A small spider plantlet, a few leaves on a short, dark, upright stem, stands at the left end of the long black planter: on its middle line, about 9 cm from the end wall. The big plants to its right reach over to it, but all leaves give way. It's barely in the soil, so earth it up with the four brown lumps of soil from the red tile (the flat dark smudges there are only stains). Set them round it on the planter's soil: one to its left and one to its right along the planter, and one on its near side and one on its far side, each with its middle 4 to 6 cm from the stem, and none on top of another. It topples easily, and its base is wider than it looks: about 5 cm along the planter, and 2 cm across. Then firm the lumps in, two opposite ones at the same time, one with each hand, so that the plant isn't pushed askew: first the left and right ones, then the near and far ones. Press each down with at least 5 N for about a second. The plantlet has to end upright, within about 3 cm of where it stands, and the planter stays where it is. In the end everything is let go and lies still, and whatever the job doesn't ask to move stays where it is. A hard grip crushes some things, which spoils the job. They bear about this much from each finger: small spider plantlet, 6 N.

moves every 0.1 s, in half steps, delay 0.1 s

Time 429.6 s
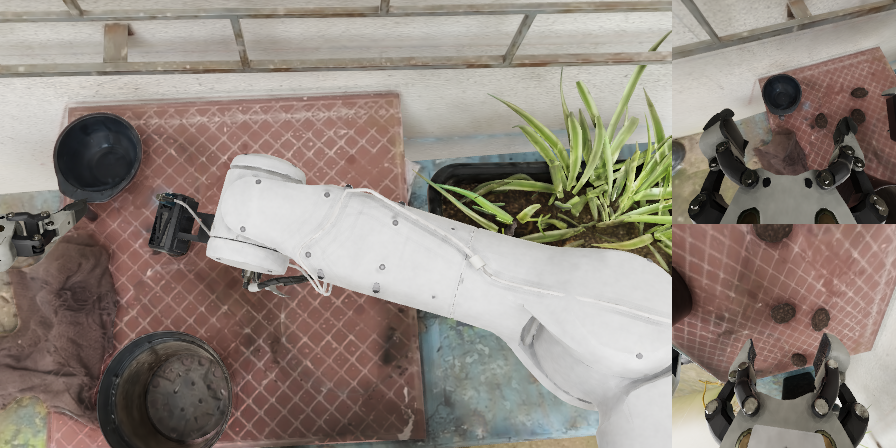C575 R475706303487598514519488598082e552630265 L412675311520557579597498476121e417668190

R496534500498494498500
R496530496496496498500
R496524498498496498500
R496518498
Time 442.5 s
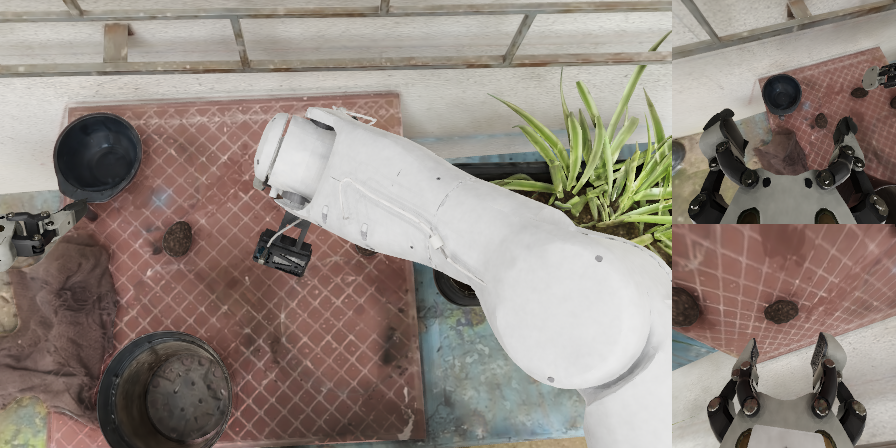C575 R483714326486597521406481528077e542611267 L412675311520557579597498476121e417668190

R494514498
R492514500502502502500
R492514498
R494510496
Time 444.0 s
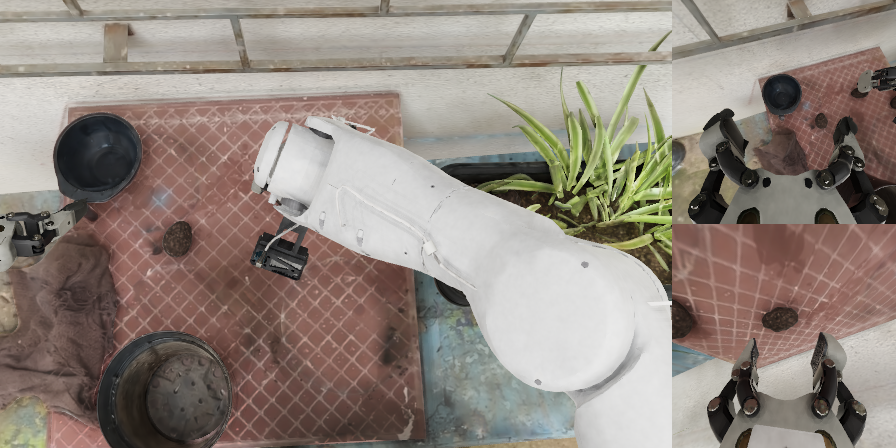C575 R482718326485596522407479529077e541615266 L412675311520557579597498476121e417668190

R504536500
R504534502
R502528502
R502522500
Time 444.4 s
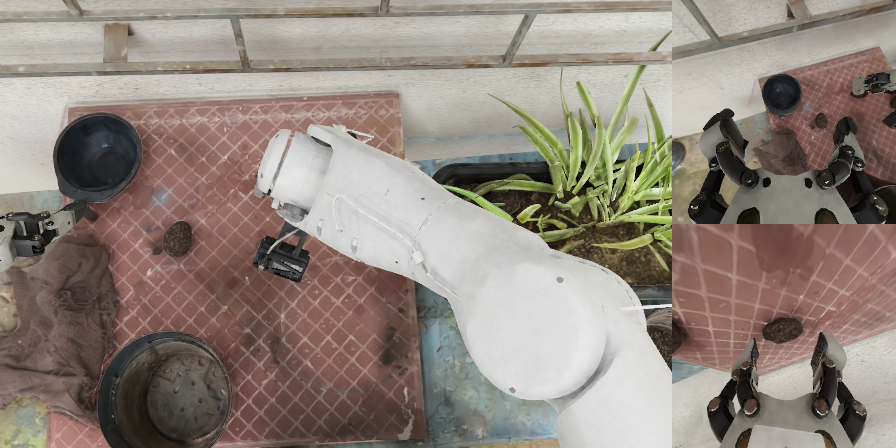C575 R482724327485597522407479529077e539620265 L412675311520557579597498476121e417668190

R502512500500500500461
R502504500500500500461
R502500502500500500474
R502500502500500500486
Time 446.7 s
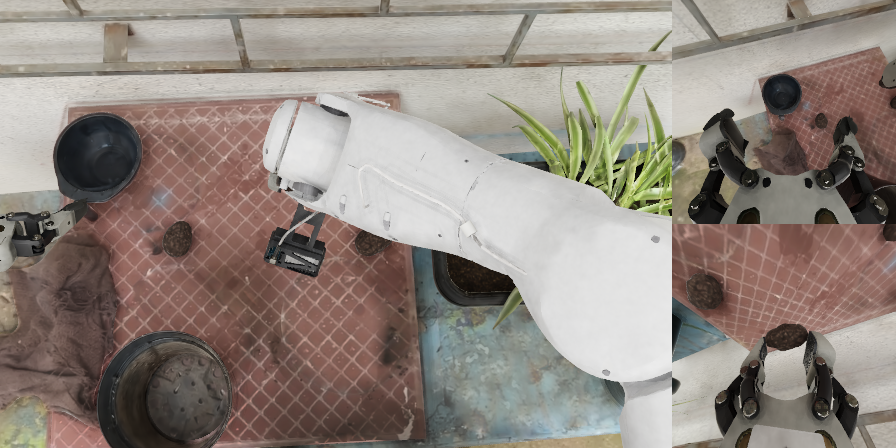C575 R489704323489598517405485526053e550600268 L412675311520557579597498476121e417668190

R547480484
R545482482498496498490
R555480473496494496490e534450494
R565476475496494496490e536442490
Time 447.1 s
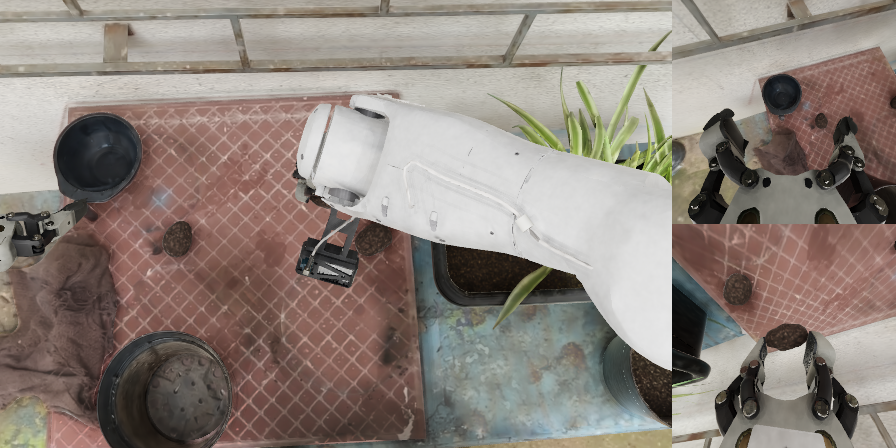C575 R500700318490599514403487523053e558593268 L412675311520557579597498476121e417668190

R565474475498494496490
R567476475498494496490
R565476473496494496490
R563474473496494496490
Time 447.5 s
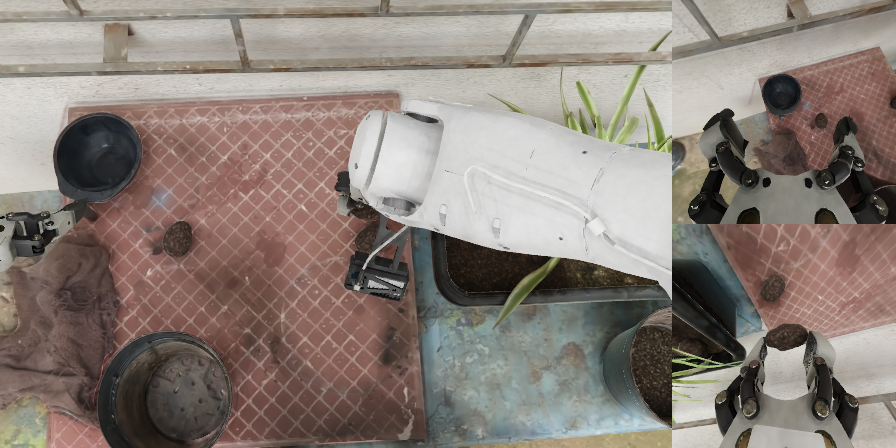C575 R513695313492599511402491519053e566583266 L412675311520557579597498476121e417668190

R563474473496494496490
R563476473496494496490
R563476473496494496490
R565476473496494496490
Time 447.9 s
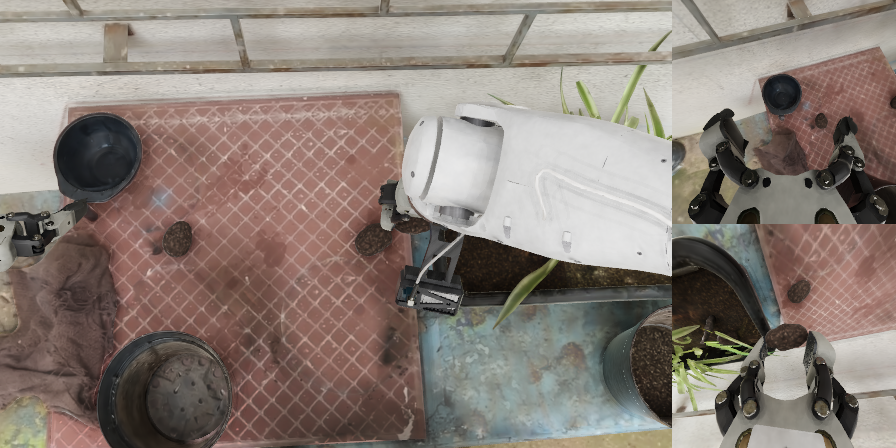C575 R526690307495600507401494515053e575576262 L412675311520557579597498476121e417668190

R565476473496494496490
R563476473496494496490
R563476473496494496490
R563476473496494496490
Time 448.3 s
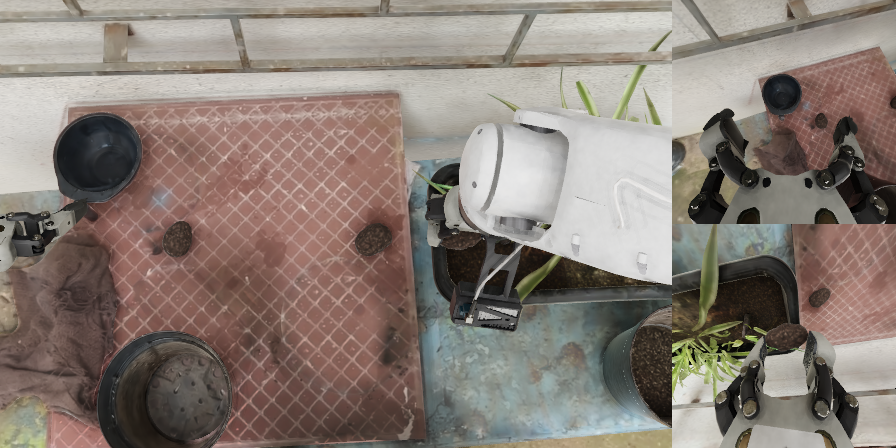C575 R539685301498600504401497510053e583569256 L412675311520557579597498476121e417668190

R565494471496494496490
R565510471496494496490
R561516471494496496490
R537538482496496498490
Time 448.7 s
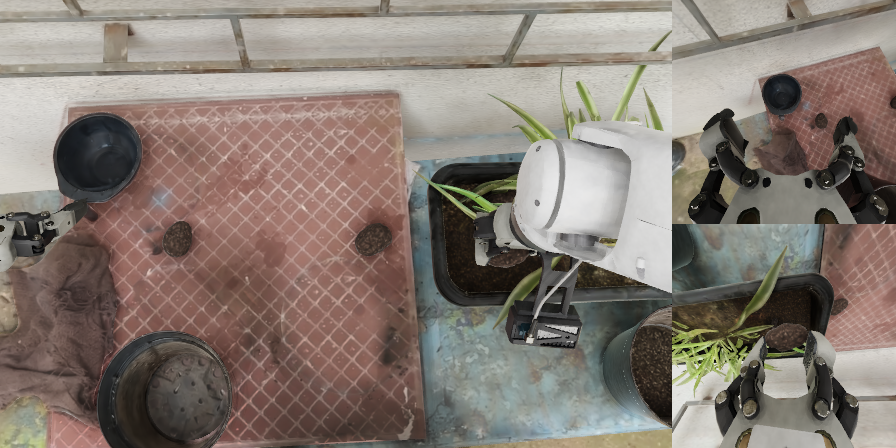C575 R551686295500600500400500506053e588568253 L412675311520557579597498476121e417668190

R520562491496496498490
R511564489496496498490
R506558494
R502556496
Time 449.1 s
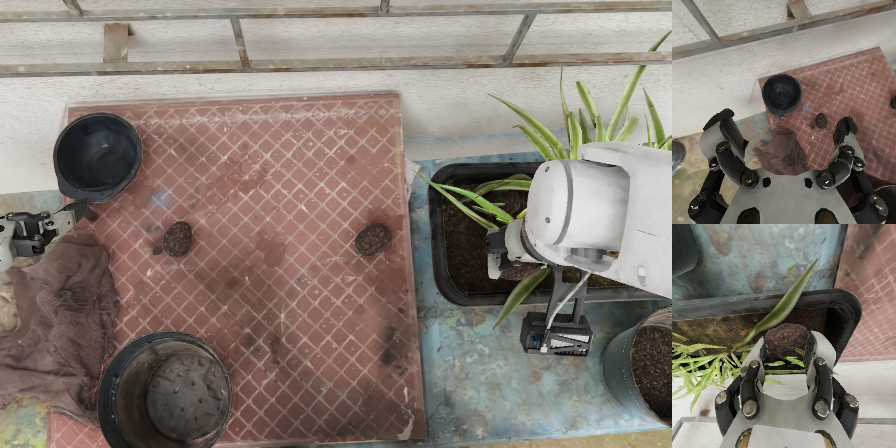C575 R554697295501600499400501504053e588572256 L412675311520557579597498476121e417668190

R500546496
R500536496
R498528498
R498522496
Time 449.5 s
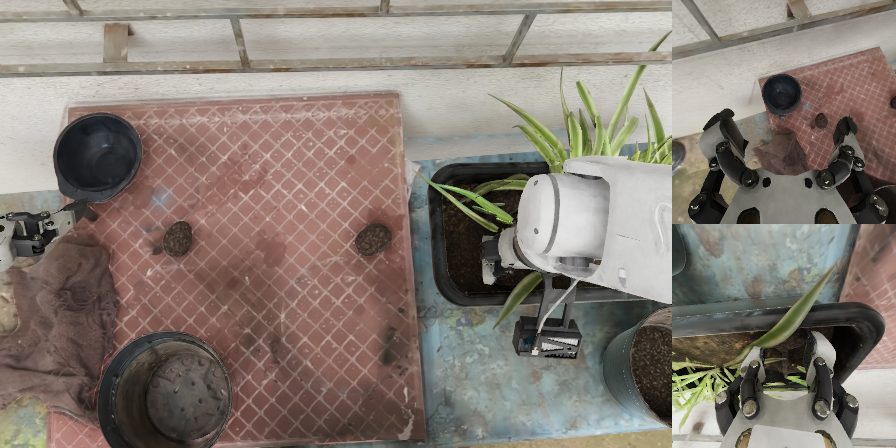C575 R555704294501600499400501504053e588577259 L412675311520557579597498476121e417668190

R498512498498500500514
R498504498498500500513
R496502498500498500510
R496502498
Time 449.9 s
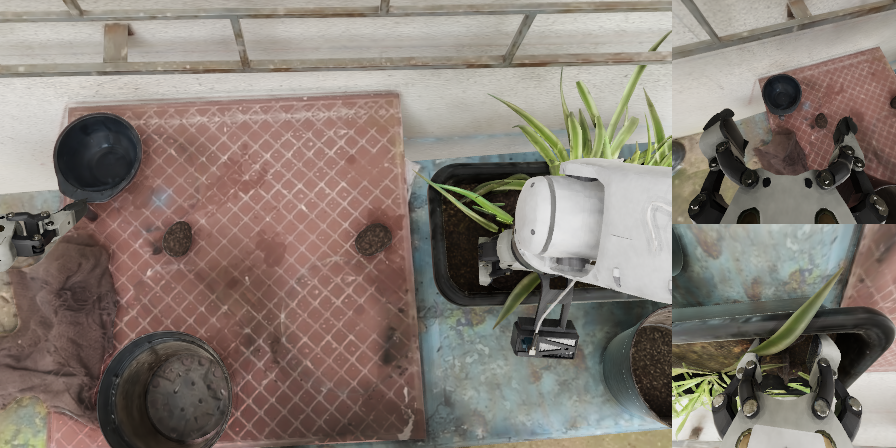C575 R555705294501600498400501504065e587579259 L412675311520557579597498476121e417668190

R498502498e506506500
Re508506500
R500502496
R500474498
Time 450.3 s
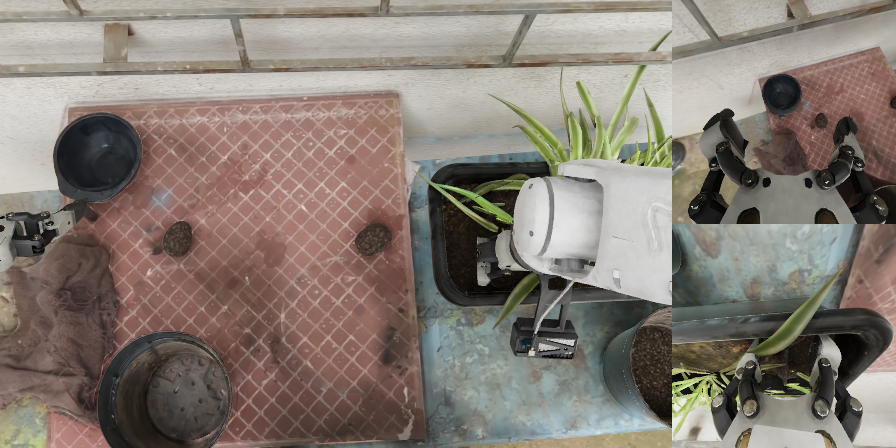C575 R554706294501600498400501504065e588578259 L412675311520557579597498476121e417668190

R500448500
R498430508502506500500
R496426506502512500500
R490444507502516502500
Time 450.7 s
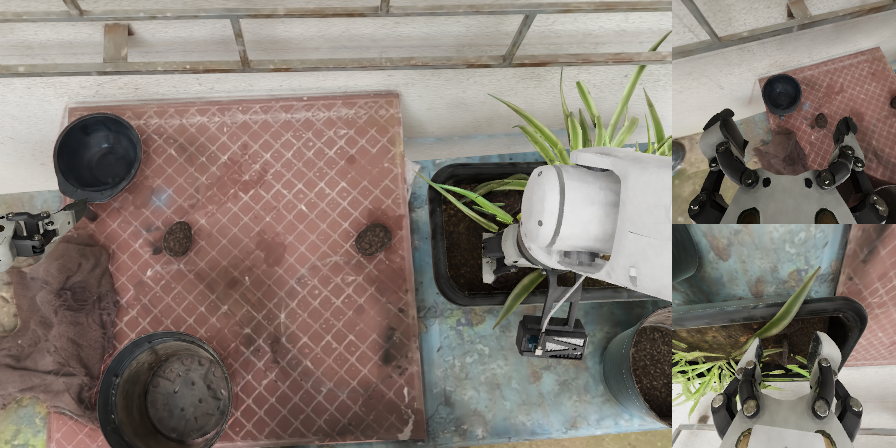C575 R554694294502600497400502508065e589573255 L412675311520557579597498476121e417668190

R486464509502520502500
R490482507502512500500
R496492504
hold
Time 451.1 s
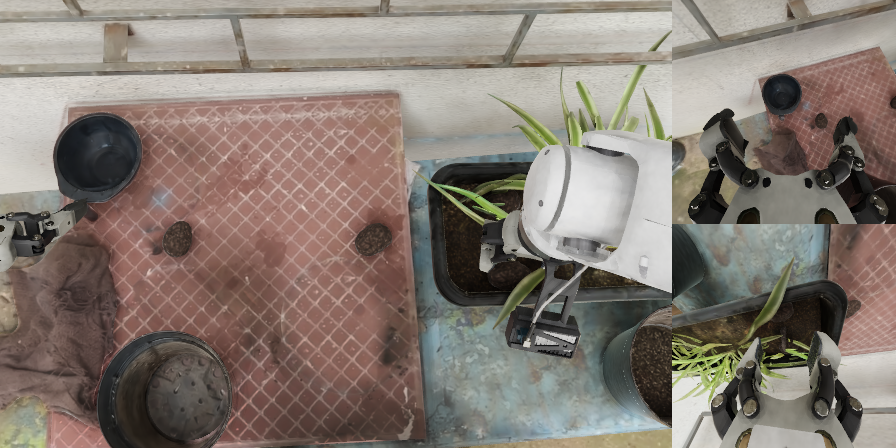C575 R552689295501600498401501516065e590570253 L412675311520557579597498476121e417668190

hold
hold
hold
hold
hold
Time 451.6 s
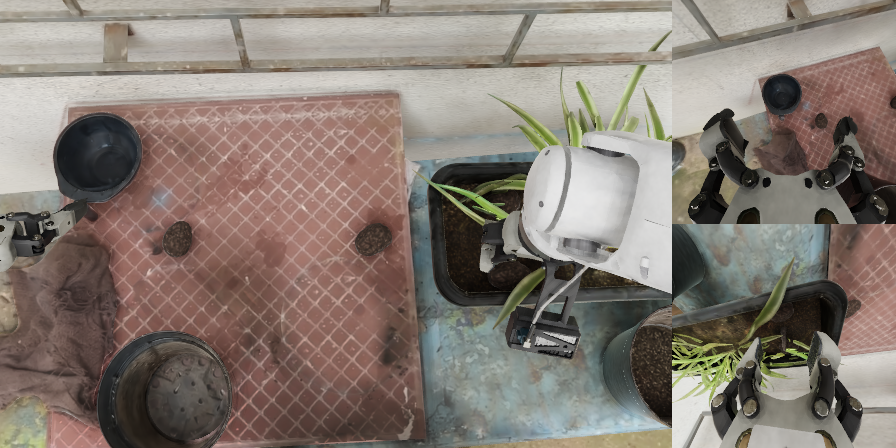C575 R552689295501600498401501517065e590570254 L412675311520557579597498476121e416668191

hold
R484498507500514500500 L510508499496508508500
R469498512500526500500 L520518497491516516500
R455500514500532502500 L528524497487520523494
R451502513498536502500 L530526496487524525494
R451502515498536500500e449498521 L532526496487526525493
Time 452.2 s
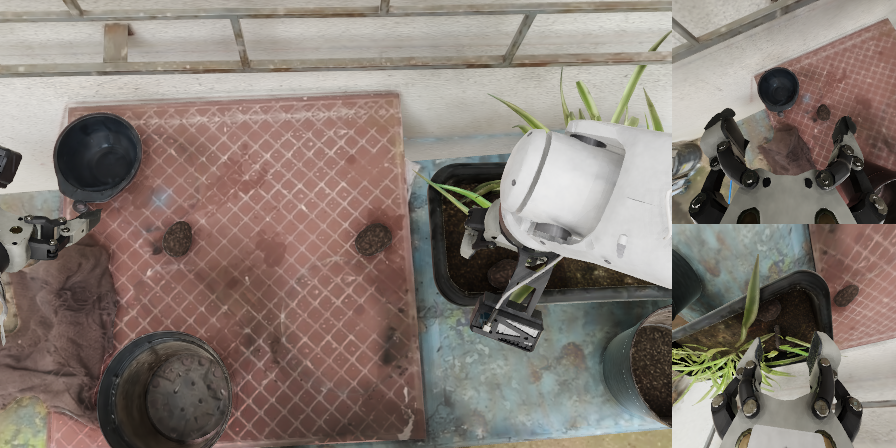C575 R545688297500600498408501540065e587572256 L417680310522566572592510462116e413667193

R451502515500536500500e435488519 L530528496487526525500
R455500518502536498500 L532526498487528523494
R455502518500538498500 L532526498487528521500e457478524
R453508516500538500500 L532526498489528521494e453474526
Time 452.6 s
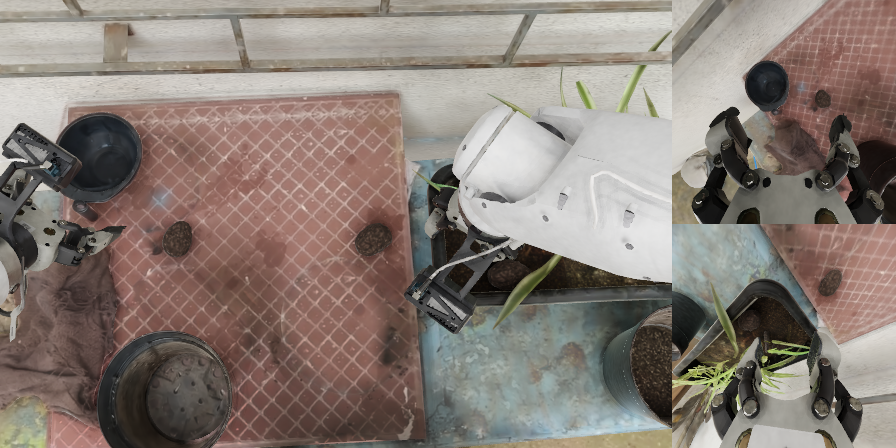C575 R536688301500600498424501565065e577572259 L424685310523576561581520444109e407664197

R453512514500536500500e435500513 L530528496487530521500
R455516514500536500505e431502512 L530528494487532519494
R459518518502536498505 L528524499489530519500
R461524516500538498500 L530526496489530517495e454460538
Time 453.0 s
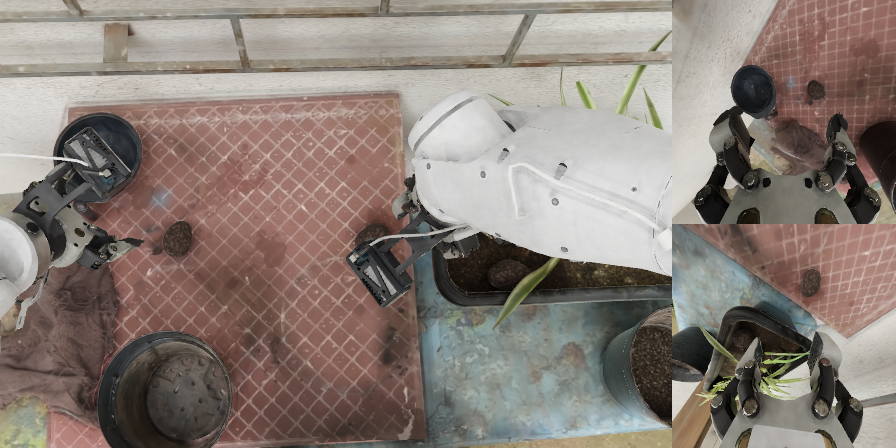C575 R526691303499600498445501584069e565573262 L430691308524584548563524426102e400659204

R461528514500538498500 L532526498489532515500e448454543
R465534514500538498500 L522528497487534517494
R467538512500536500500 L530528496489534513500
R470544510500538500500 L526528499489532513494
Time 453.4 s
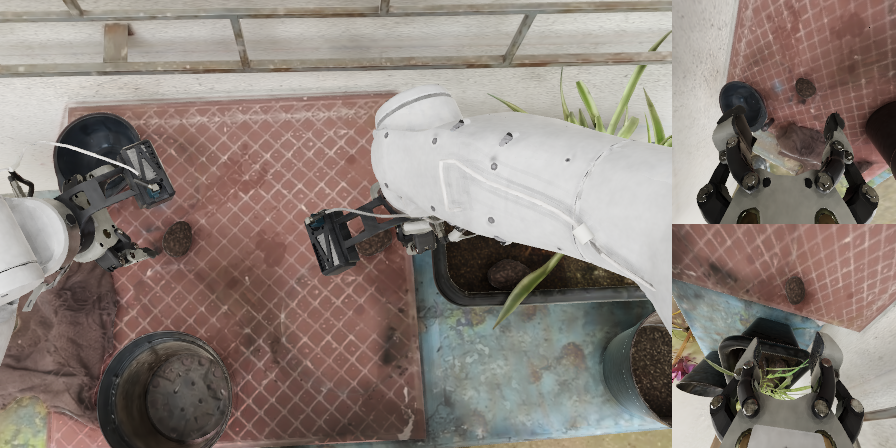C575 R519696306498600499472501596070e557579264 L436697307525590535540523411095e394653212

R474546505500538498500 L526530499489532511500e482464549
R480550503500536498500e491554516 L524530499488534509495e480460549
R482552503500538500500e499556516 L512534497489536513500
R484554499498540502500 L516536499490534507494
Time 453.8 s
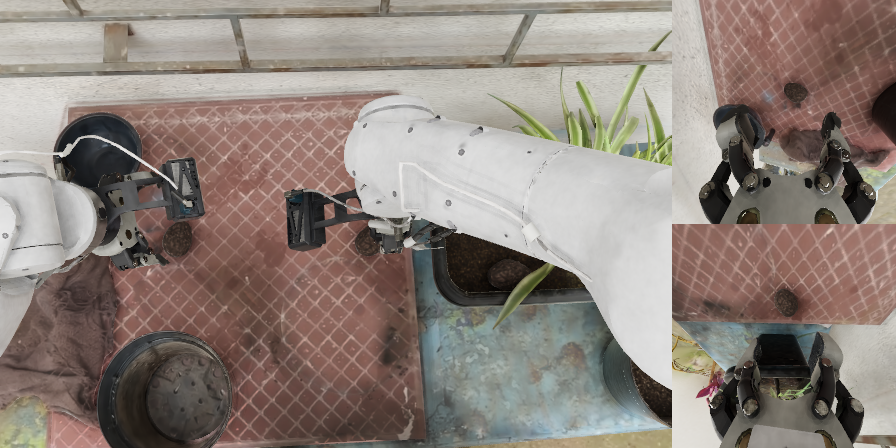C575 R515705307499600500500500600070e553587267 L441704306525595520515517403090e392646222

R488552499498538500500 L518536499490534505500
R492554498498530500505 L496536500490530509494e470400572
R494554496498520502505 L494528502492526508500
R496548496500516500500 L488522503494520508500
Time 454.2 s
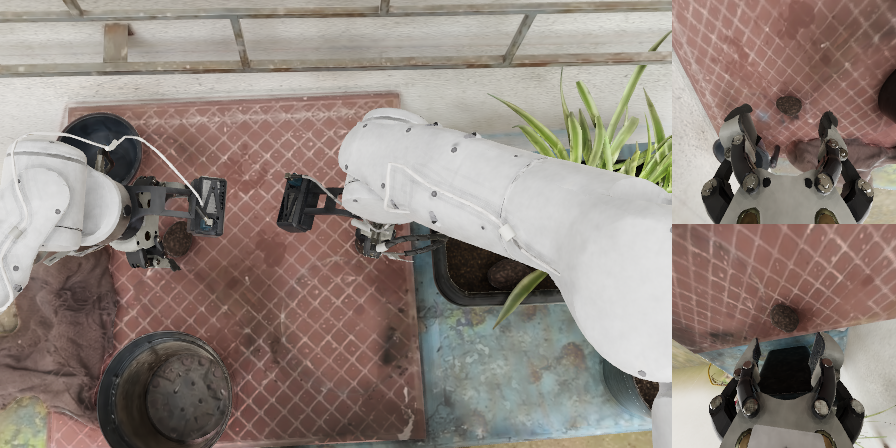C575 R514715308498600499523501597074e552596268 L444711305527596508493510401083e389633233

R498532496500510500500 L496512502496512504500
R498514496e506518502 L498516502496510502500e507470526
R498504500e508510502 L502520500496510500500e509478524
L496520502498508502500
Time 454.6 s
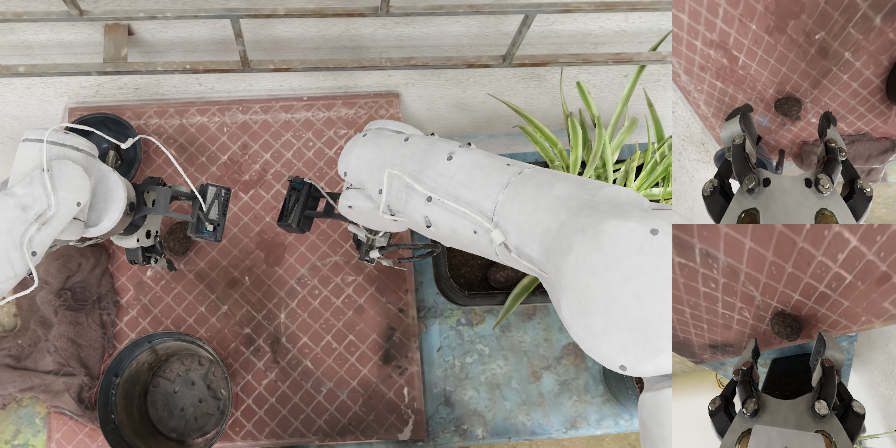C575 R513719307498600499526501596074e552601269 L444714305527596503484507402082e390627239

L498516502
L500514500498504500500
L500512498498506500500e507480518
L500512500498506502500e509478520
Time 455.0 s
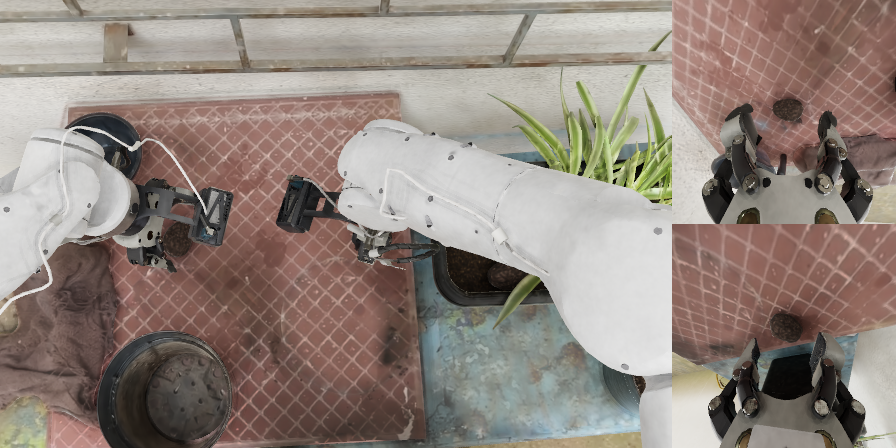C575 R513719307498600499527501596074e552601269 L444717305527596501481506402082e391625241

L496512502
L500508502500504500500
L500504502
Le503486510
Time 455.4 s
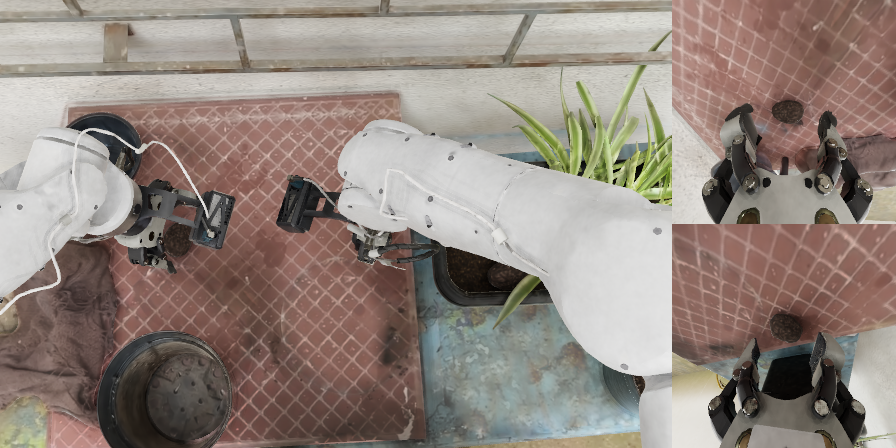C575 R513719307498600499527501596074e552601269 L444719305527596500478506403082e392623243

Le502486508
hold
hold
hold
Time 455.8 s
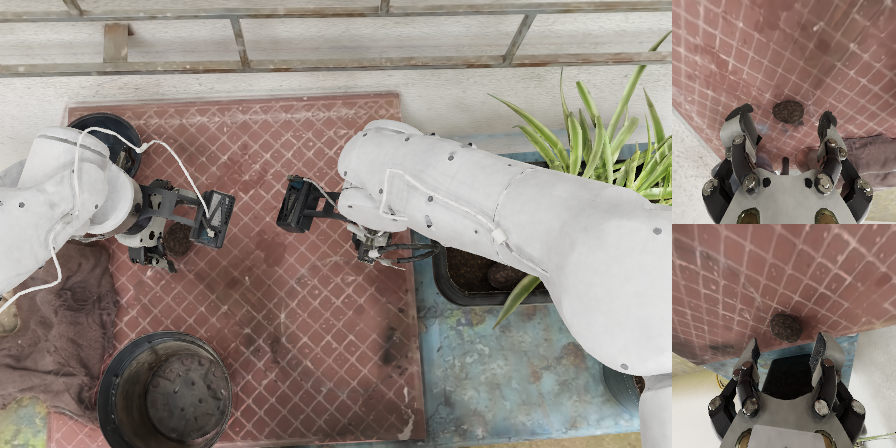C575 R513719307498600499527501596074e552601269 L444719305527596500478506403082e393622244

hold
hold
hold
hold
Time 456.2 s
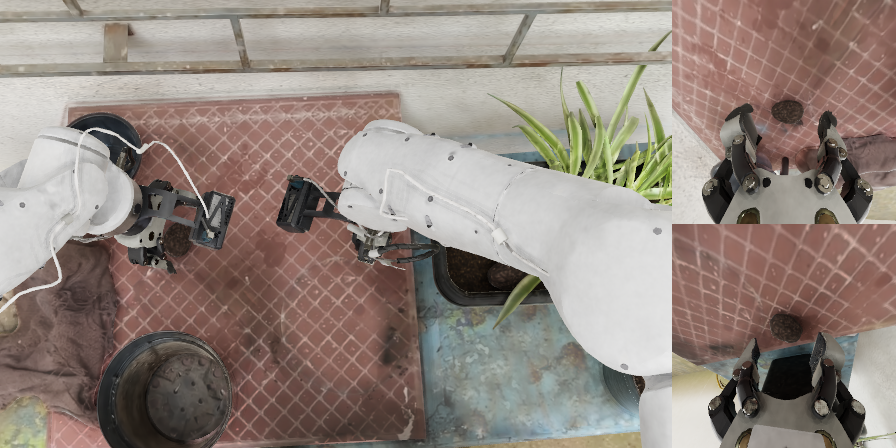C575 R513719307498600499527501596074e552602269 L444719305526596500478506403082e393622244

hold
R502514500500504500500 L500514500
R502526500500506500500 L500528500500498500500
R500532496 L498536498
R498530496 L498534496e515496515
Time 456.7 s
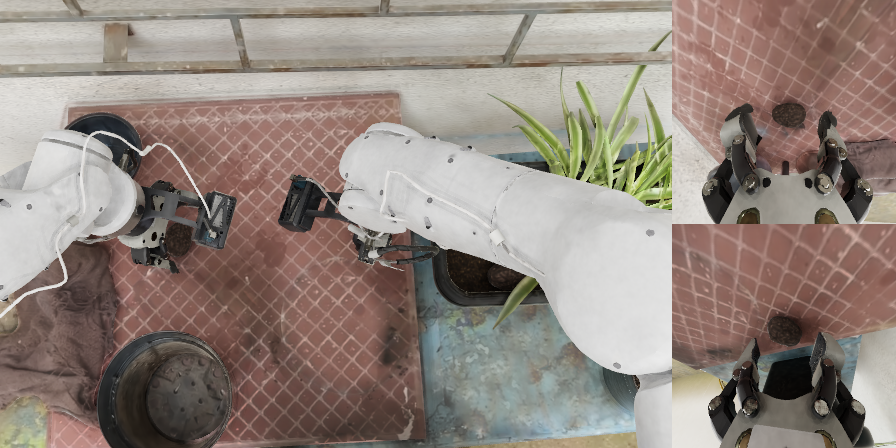C575 R514723307498600500530501596074e552604269 L444723306527596500479506403082e394623245

R498526496 L498528498e515488517
R498520498 L494522500
R498512498500500500460 L496510500500500502460
R496504498500500500460 L498504498500500502460
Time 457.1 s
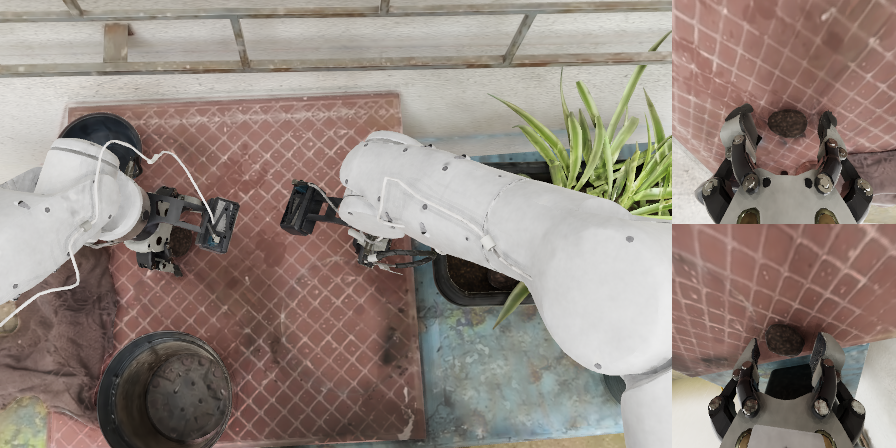C575 R514727307498600500530501595061e551608269 L444727306527596500479506402069e397623247

R496500498500500500473 L498502498500500500470
R498500500500500500485 L500502498500500500486
R498500498500500500485 L500502498500500500486
R498500498500500500485 L498502498500500500486
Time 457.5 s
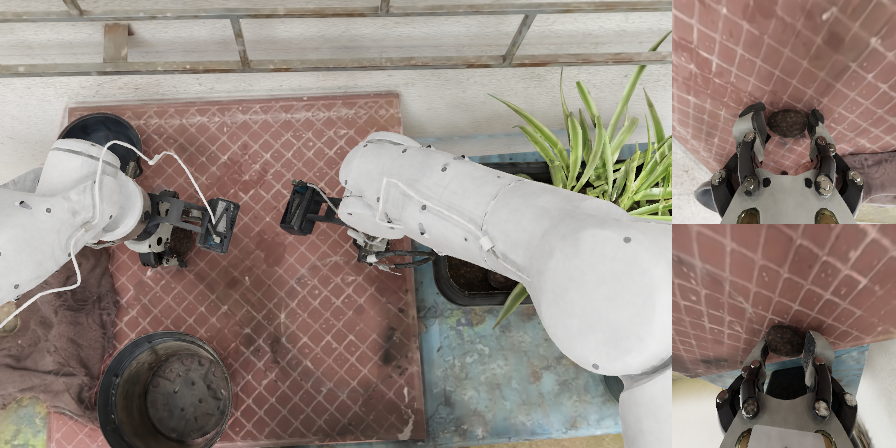C575 R513727307498600500530501595049e551605269 L444727306527596500479506402054e396622247

R498466498 L498478498
R498432500 L498454498
R504400508502494500490 L500430504e480450501
R510390507502490500490e548426498 L502418506e480442501
R516388505500488502490e560430493 L498424506
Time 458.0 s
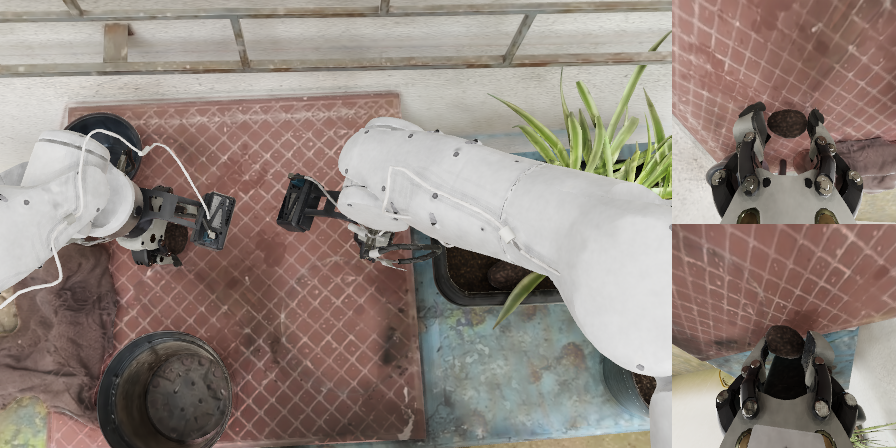C575 R515711306500600499526501597049e555595268 L444716305527596500479505402054e393616246

R520390503500488504490 L498436504
R522420505502492502490 L500464502
R518454505 L500486504e504474508
R516476501500498500490 Le509474512
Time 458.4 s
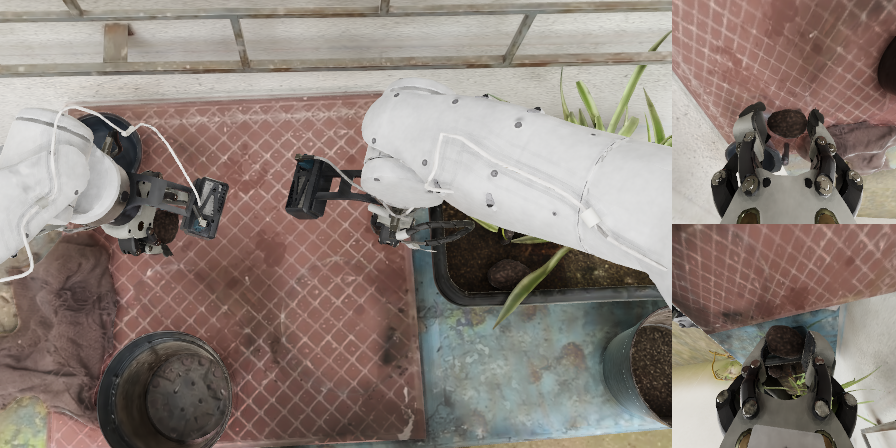C575 R518695307498600499521501598049e563584267 L444708305527596500479506402054e391610246

R512480501
R510482501500498500490 L502496502
R508486502e518496497 L504498500
R508486504e518498499 Le511478511
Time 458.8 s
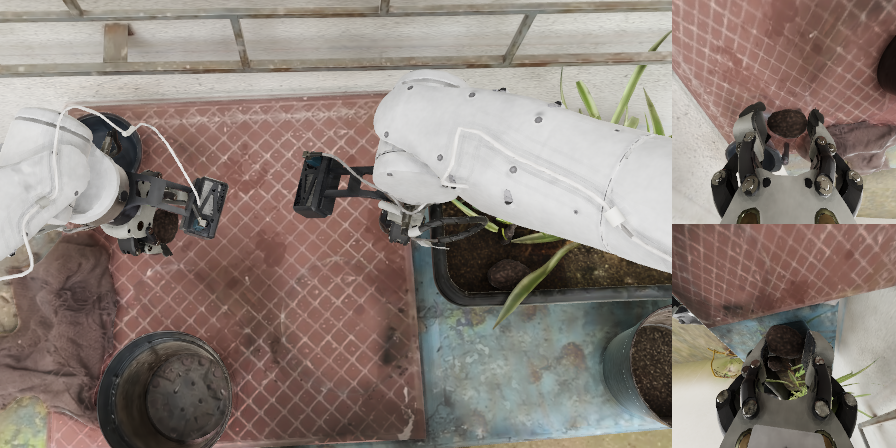C575 R521692307499600499519501598049e566582266 L444707306527596500479506402054e391607247

R506488500500498500490 Le513474513
R506488500 L498498502
R504488502
R504492502
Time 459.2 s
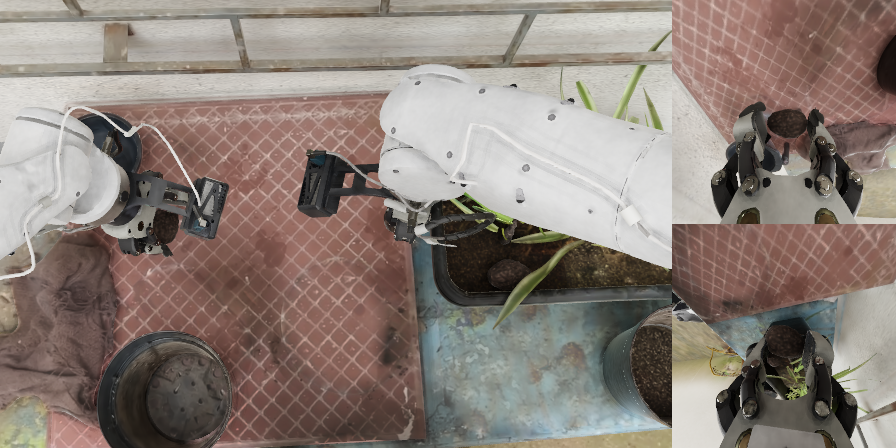C575 R522690307499600499518501598049e567581265 L444708305527596500479506402054e392605248

Le508486508
Le508486508
hold
hold
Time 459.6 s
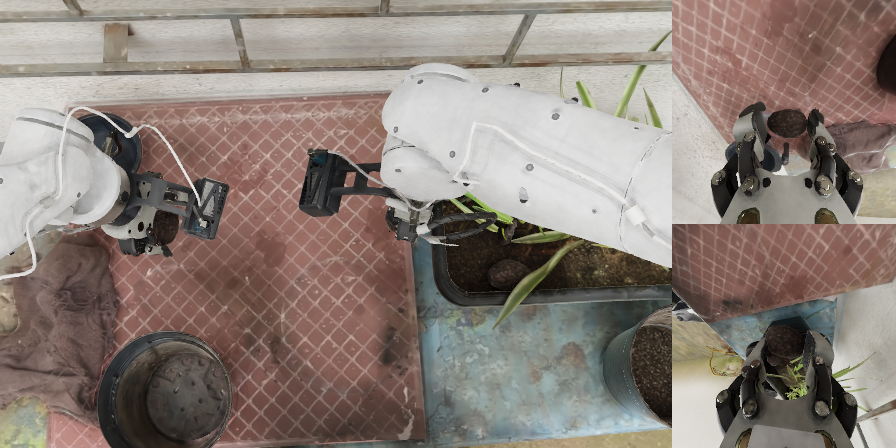C575 R522690307499600499518502598049e568581265 L444708305526596500479506402054e393603249

hold
hold
hold
hold
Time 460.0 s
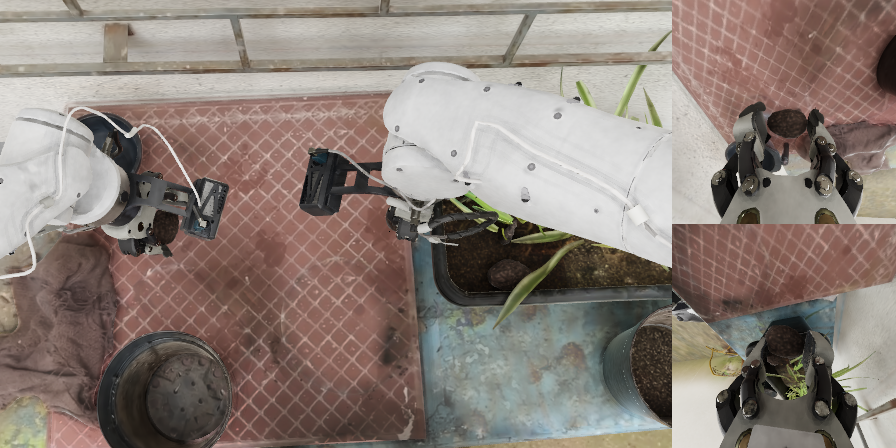C575 R522690307499600499518501598049e568581265 L444708305527596500479506402054e393603249

hold
R528496499500496500490
R558494497500492500490
R560494499
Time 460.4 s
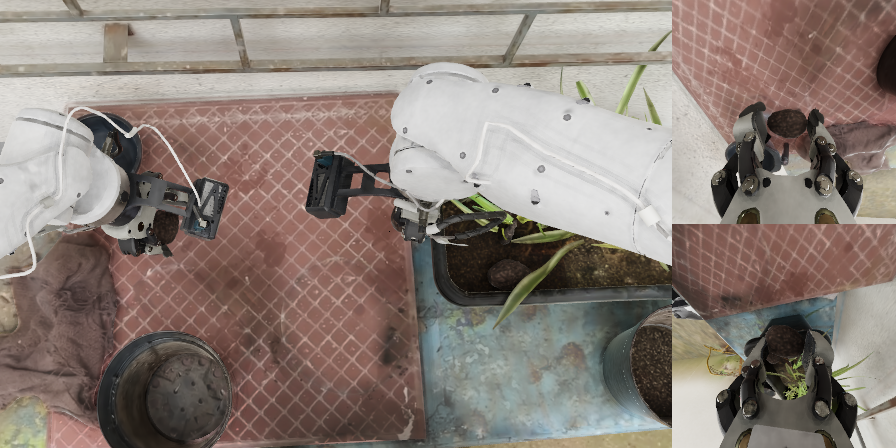C575 R527689306499600499514501599049e572580264 L444708305527596500479506402054e393603249

R560492497500496500490 Le511484509
R566492497500492502490e561496483 Le513480511
R574492498500494500490e569500478 L496498502
R546494498
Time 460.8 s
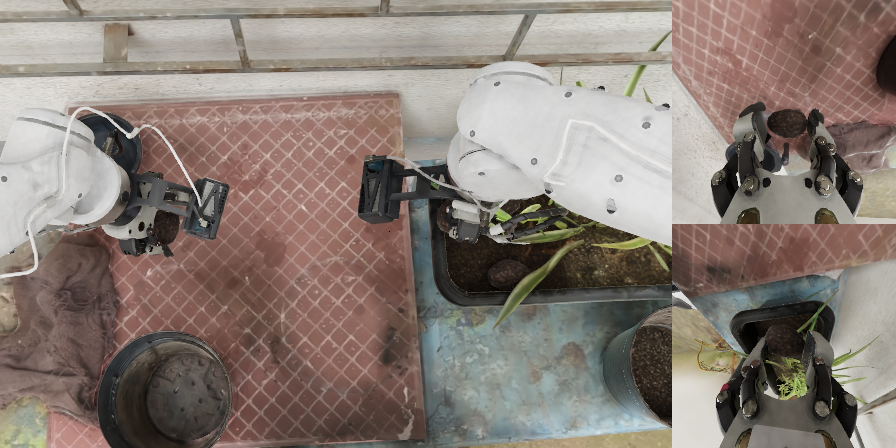C575 R541687306499600499510501600049e582578261 L444707306527596500479506403054e394601250

R546492498500496502490
R562492497500492500490
R576492496500494500490 Le515480511
R548494498 Le515478511
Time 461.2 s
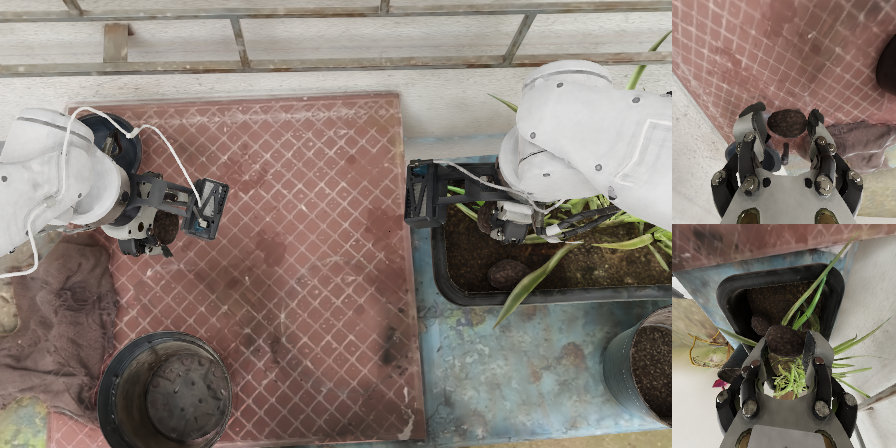C575 R552686306499600499504501600049e592578257 L445708305527596500479506402054e395600250

R548500498500498500490e543512480 L494500502
R560502497500492500490e551516475
R572506494500494502490
R546504494
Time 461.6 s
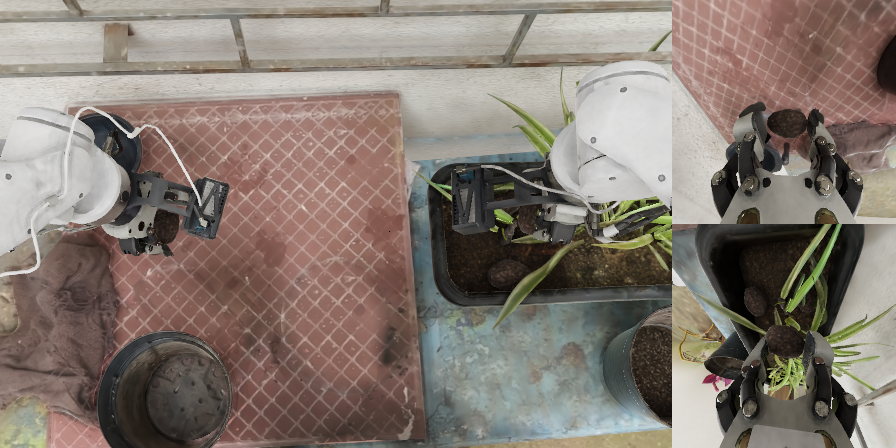C575 R564686305499600499500501600049e600580253 L444708305526596500479506402054e396598251

R530528496500498500490 Le514482509
R526554499500494500490 Le517480511
R530568492496494500490
R518568493
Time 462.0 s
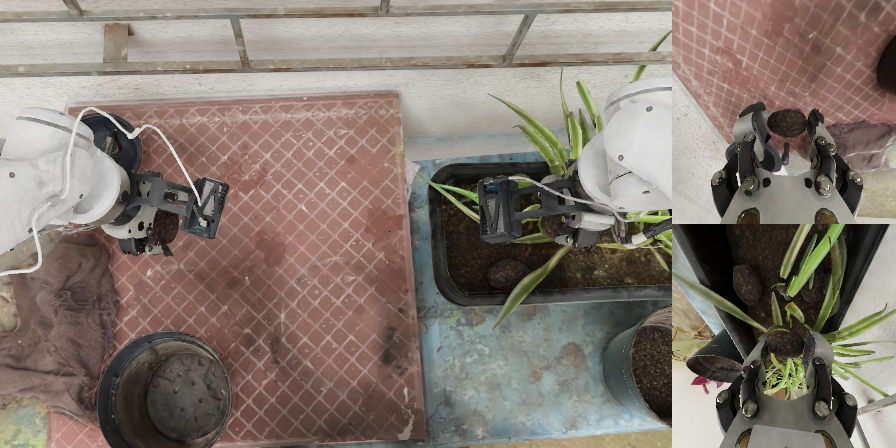C575 R570694305499600500496500600049e603584252 L444708306527596500479506402054e397596252

R506566494
R500552496e499536512 L528494499500498500490
R498536496e500528508 L560486499500496500490
R498524498 L566484497500498500490
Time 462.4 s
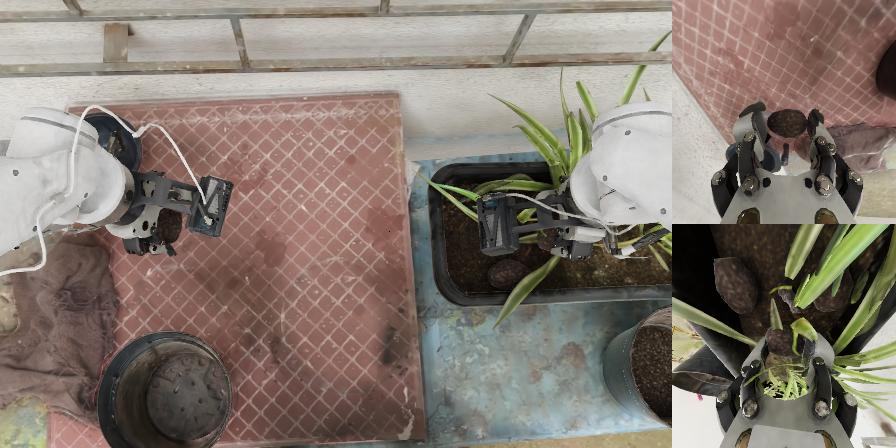C575 R571703305499600499496501600049e603590254 L449706305526596500481506402054e399595254

R500518500 L564484499502498500490
R500514500 L566484499502496500490
R498514500 L576482496502496500490
R498510500 L552488497
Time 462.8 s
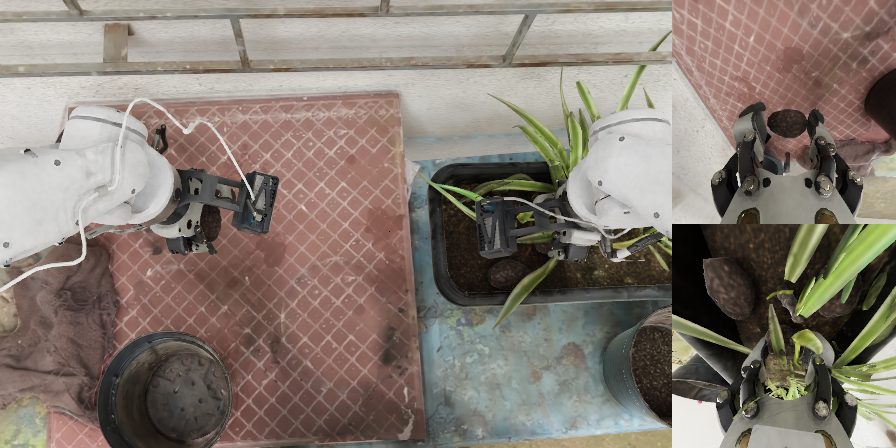C575 R571706305499600498496502600049e603592255 L462703305526597503485507401054e404594257

R498506500500500500514 L552488497502500500490
R498504500500500500513 L560486499502496500490
R498502500500500500510 L576482496502496500490
L552488497
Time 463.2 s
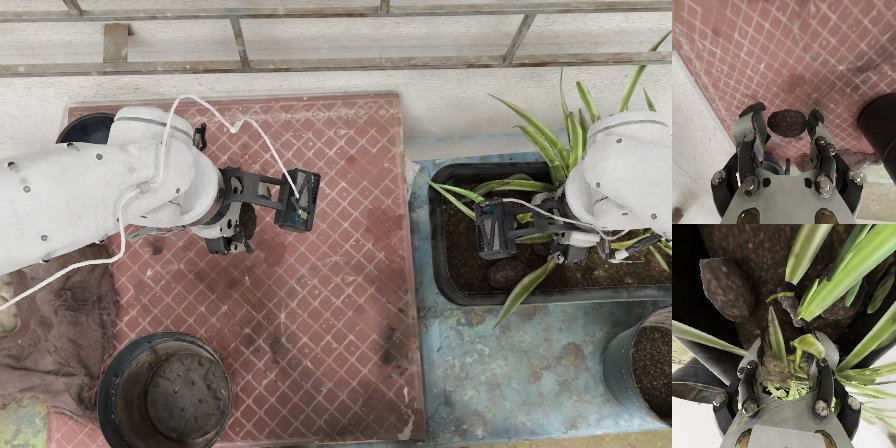C575 R572707305499600498496502600061e603592255 L474700305526596504488508401054e410593259

R498482502500502500500 L552488497500498500490
R500460502 L560486499e527508511
R502448504502504502500 L574482498502498500490e533512512
R504462502 L552490497
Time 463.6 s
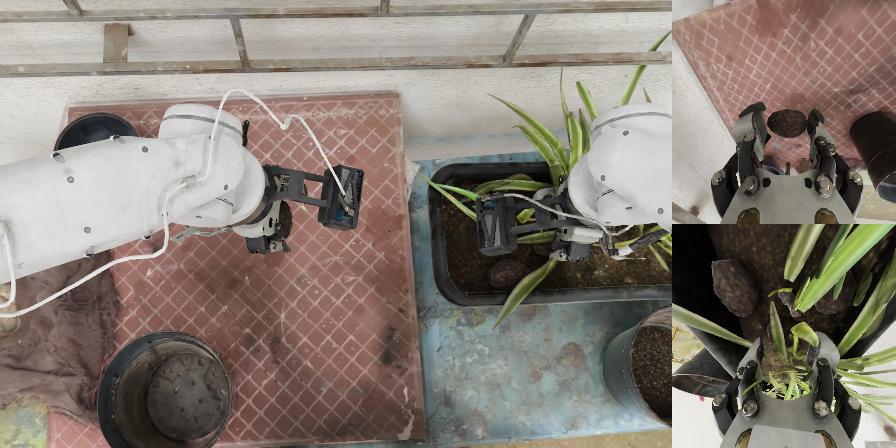C575 R571701305498600499498501600062e604590254 L486697305526597505490508401054e416594262

R510478503500510502486 L552490497502496500490
R516484505498518504486 L560488501502494500490
R523484511498522504492 L576482496502496500490
R518488509500516502500 L550488499
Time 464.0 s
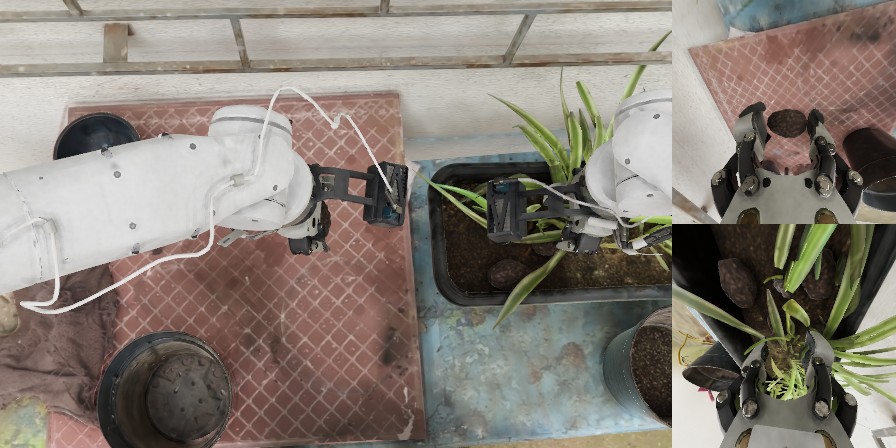C575 R573697306495600498508502600048e606588251 L499695304526596507493509401054e423595264

R518492509500516502488 L550490499502498500490e530510506
R518494507498520504488 L558488503502494500490e536514508
R523494511498524504492 L576484494
R518494507498516504500 L552490497
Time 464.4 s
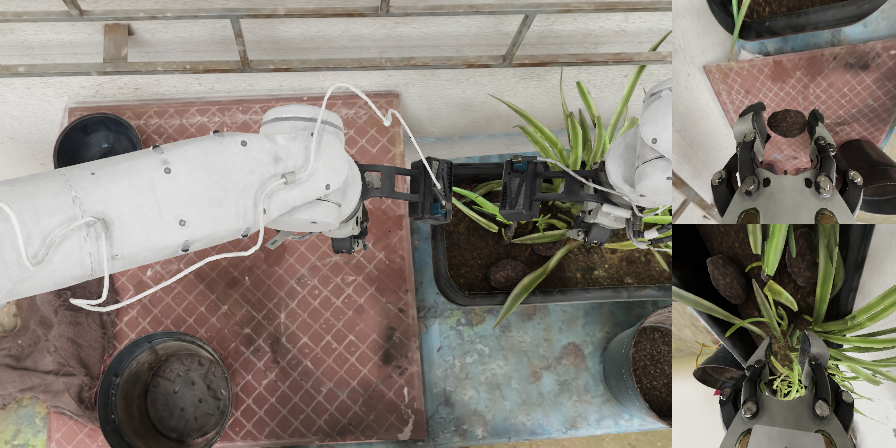C575 R576695307492600498521504598036e607588250 L511692304526596508496510401054e431596265

R518494507498516504487 L550490499502496500490
R518494507498520504488 L558488501502492500490
R523494511498522504493 L576484496
R516496507498516502500 L550490499502498500490
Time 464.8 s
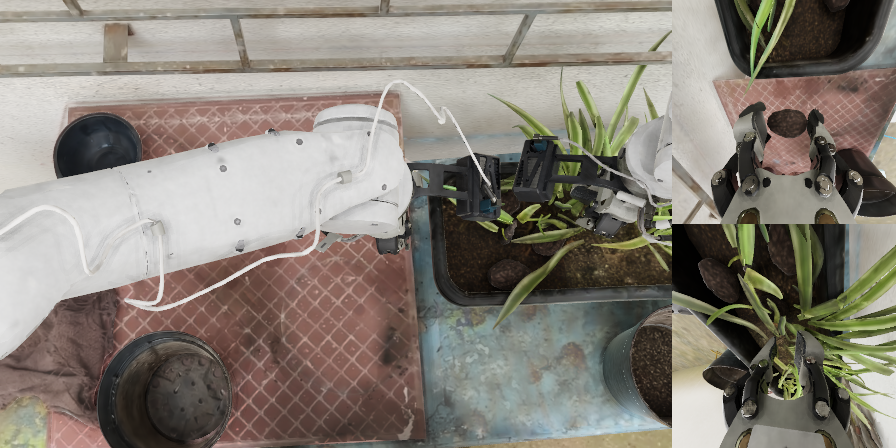C575 R579694309489599498533506594024e608588249 L523689304526596510499510401054e440598266

R518496507498516502487 L550490499502496502490e538516498
R518494507496520504488 L558488501502494502490e548520496
R522494507496520504493 L572486494
R518498505498516502500e512512493 L552490497500496500490
